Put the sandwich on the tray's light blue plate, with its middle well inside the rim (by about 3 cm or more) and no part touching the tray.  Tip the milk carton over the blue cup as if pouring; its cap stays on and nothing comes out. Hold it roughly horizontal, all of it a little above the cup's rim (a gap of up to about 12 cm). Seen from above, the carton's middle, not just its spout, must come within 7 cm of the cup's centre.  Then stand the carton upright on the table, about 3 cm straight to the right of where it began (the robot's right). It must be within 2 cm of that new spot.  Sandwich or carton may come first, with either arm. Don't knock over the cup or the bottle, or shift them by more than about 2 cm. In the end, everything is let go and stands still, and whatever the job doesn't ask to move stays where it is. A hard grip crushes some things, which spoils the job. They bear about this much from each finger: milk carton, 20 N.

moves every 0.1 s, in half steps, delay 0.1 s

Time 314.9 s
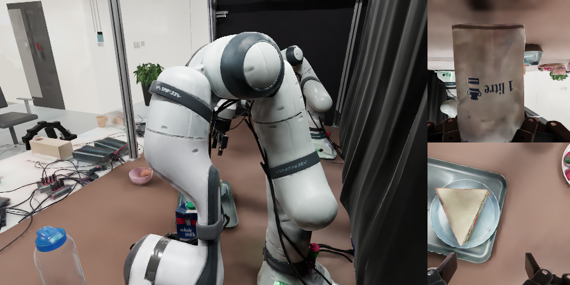C522 R503620527480598493470500595088e596520613 L485632405519522596402500520064e507507370

L504514493
L502514496
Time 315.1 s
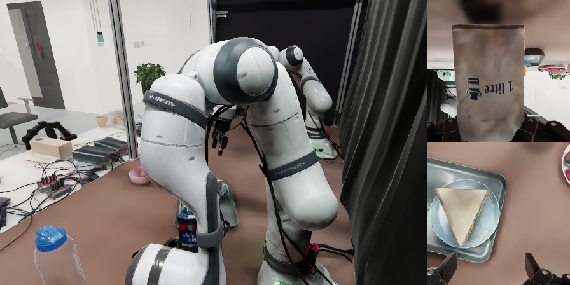C522 R503620527480598493470500595088e596520613 L486634403519521596402501520064e505509369

L504516497
L502516496
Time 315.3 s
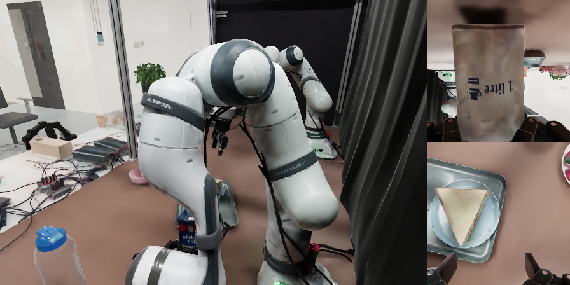C522 R503620527480598493470500595088e596520613 L487635403520521596402501520064e504510369

L499514497
L498514499
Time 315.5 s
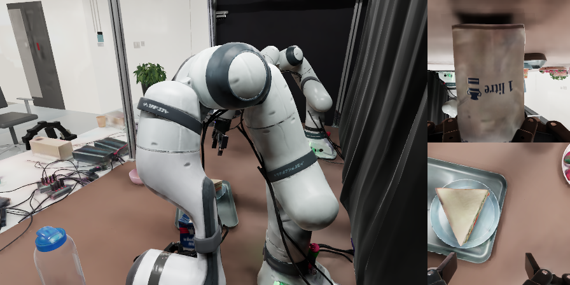C522 R503620527480598493470500595088e596520613 L487637402520521596402501520064e502511368

L498514499
L498508499
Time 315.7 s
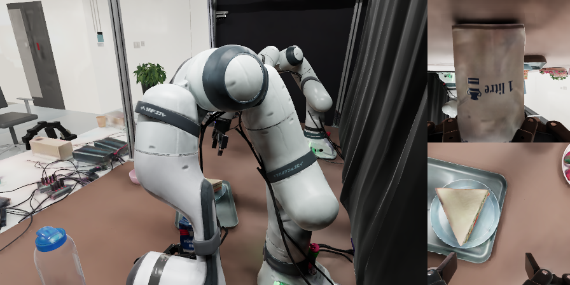C522 R503620527480598493470500595088e596520613 L487638402520521596402501520064e501512368

hold
hold
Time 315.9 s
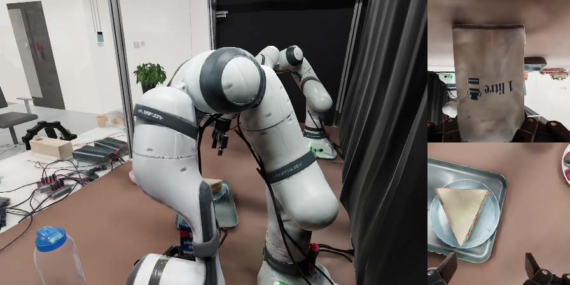C522 R503620527480598493470500595088e596520613 L487639402520521596402501520064e500512368

hold
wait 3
L499498502500500500525
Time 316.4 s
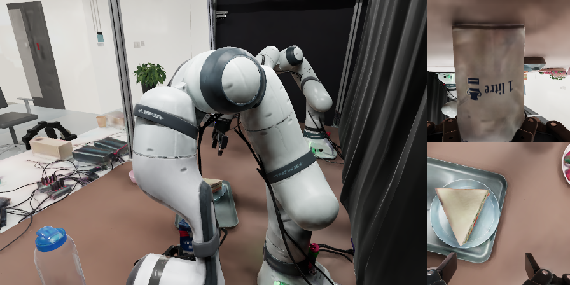C522 R503620527480598493470500595088e596520613 L487639402519521596402500520064e500512368

L499500502500500500525
L500500500500500500522
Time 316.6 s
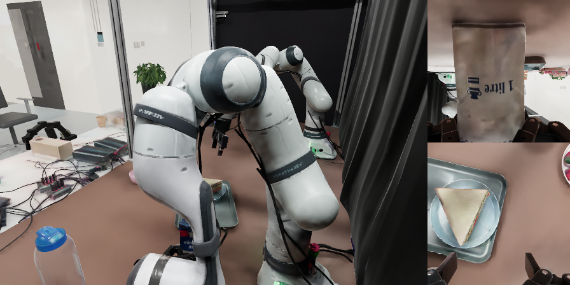C522 R503620527480598493470500595088e596520613 L487638402519521596402500520071e500512368

L500502500500500500512
hold
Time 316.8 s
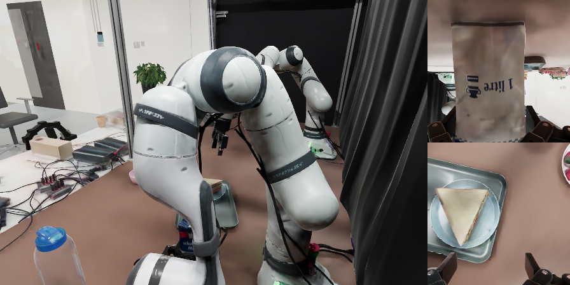C522 R503620527480598493470500595088e596520613 L487638402519521596402500520088e500512368

L500500500
L495494475
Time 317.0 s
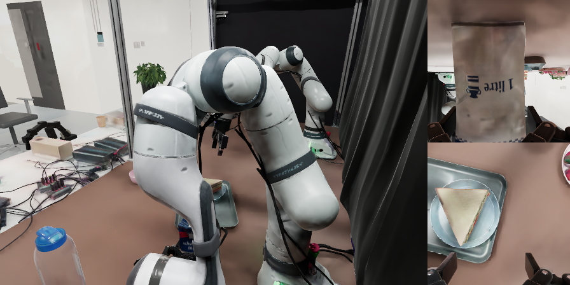C522 R503620527480598493470500595088e596520613 L487638402519521596402500520088e500512368

L490490450
L488484433
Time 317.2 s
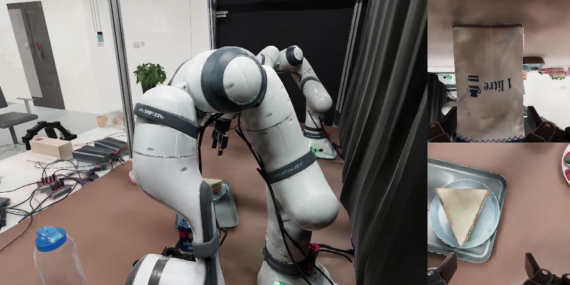C522 R503620527480598493470500595088e596520613 L486638398519522596402500519088e501512366

L490486436
L491488448
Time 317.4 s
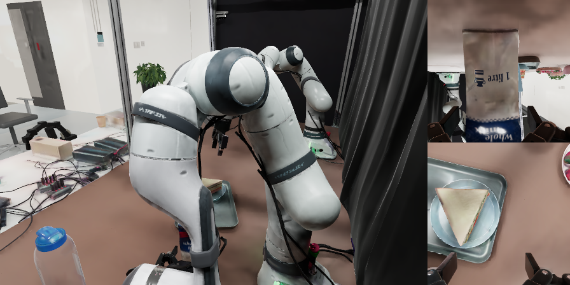C522 R503620527480598493470500595088e596520613 L485636391519521596402499519088e501513364

L492490455
L493490461
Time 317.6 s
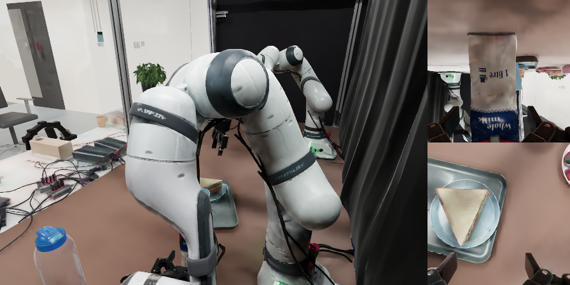C522 R503620527480598493470500595088e596520613 L484635387519521596402500519088e500514363

L498496478
L498496483
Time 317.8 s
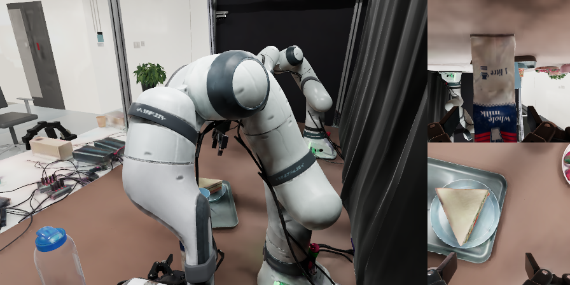C522 R503620527480598493470500595088e596520613 L483635384519521596402500519088e500514362

L498496483
L498494478
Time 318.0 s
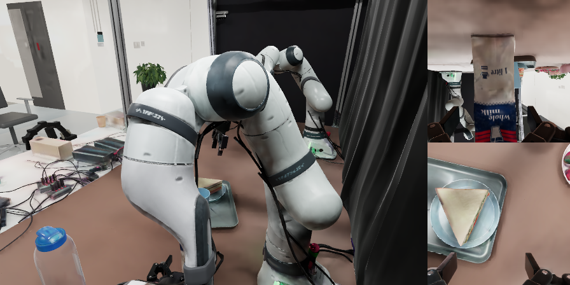C522 R503620527480598493470500595088e596520613 L483634382519521596402500520088e500515361

L499496481
L499498484
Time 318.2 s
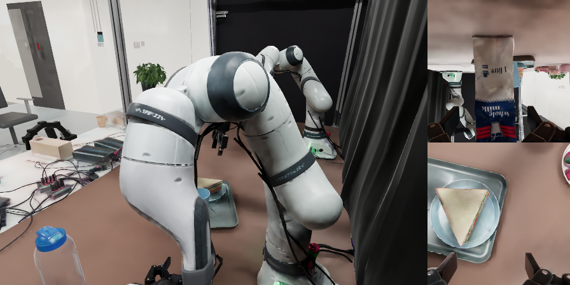C522 R503620527480598493470500595088e596520613 L482634380519521596402500519088e500515360

L499496484
L499494484
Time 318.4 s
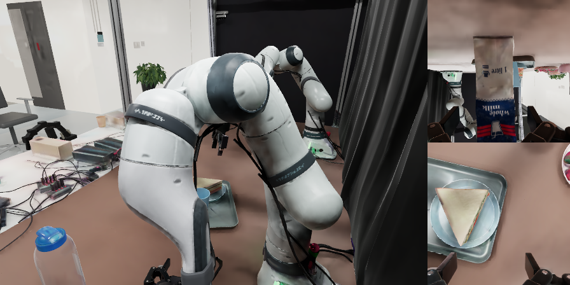C522 R503620527480598493470500595088e596520613 L482634379519521596402500520088e500515360

L500496487
L499498493
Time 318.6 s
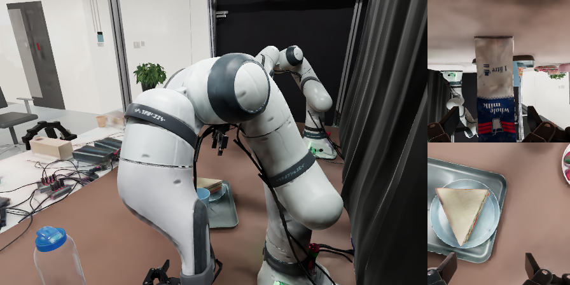C522 R503620527480598493470500595088e596520613 L482633377519521596402500519088e500515359

hold
hold
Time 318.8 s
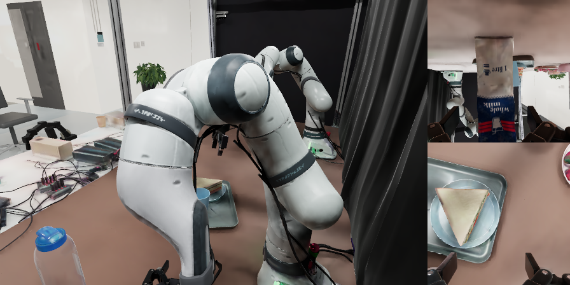C522 R503620527480598493470500595088e596520613 L482633377519521596402500520088e500515359

hold
hold
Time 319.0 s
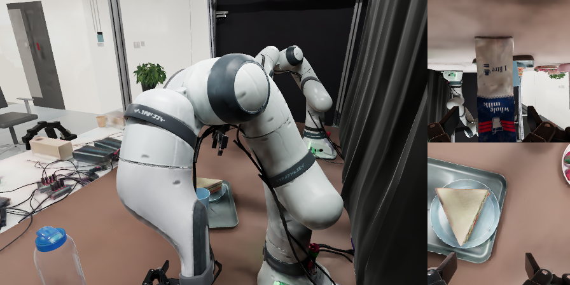C522 R503620527480598493470500595088e596520613 L482633377519521596402500520088e500515359

hold
hold
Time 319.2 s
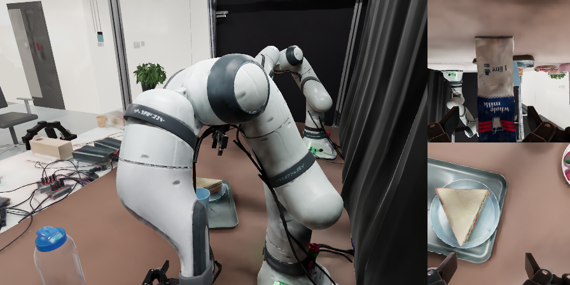C522 R503620527480598493470500595088e596520613 L482633377519521596402500520088e500515359

hold
hold
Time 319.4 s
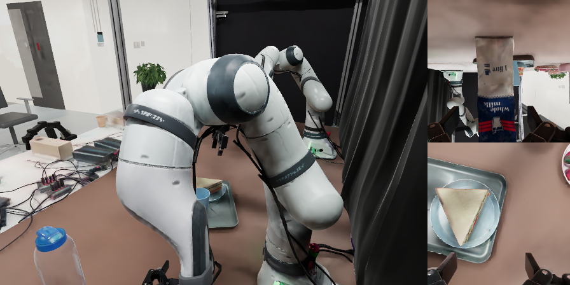C522 R503620527480598493470500595088e596520613 L482633377519521596402500520088e499516359

hold
hold
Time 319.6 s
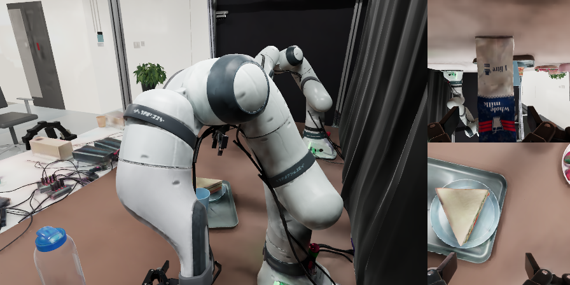C522 R503620527480598493470500595088e596520613 L482633377519521596402500520088e499516359

hold
hold
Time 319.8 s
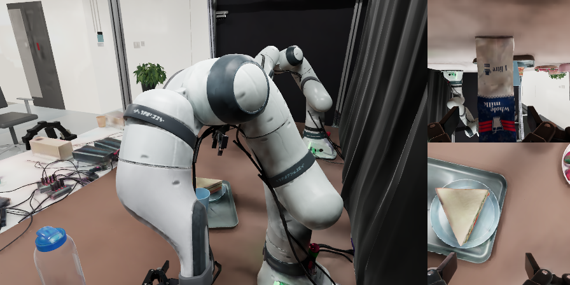C522 R503620527480598493470500595088e596520613 L482633377519521596402500520088e499516359

hold
hold
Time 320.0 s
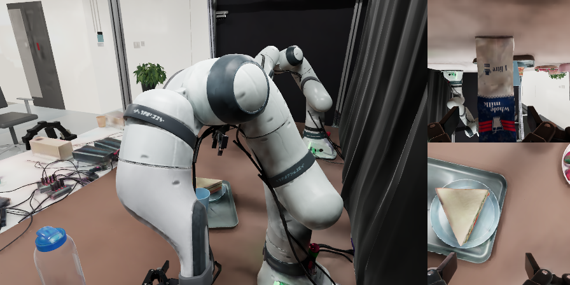C522 R503620527480598493470500595088e596520613 L482633377519521596402500520088e499516359

done
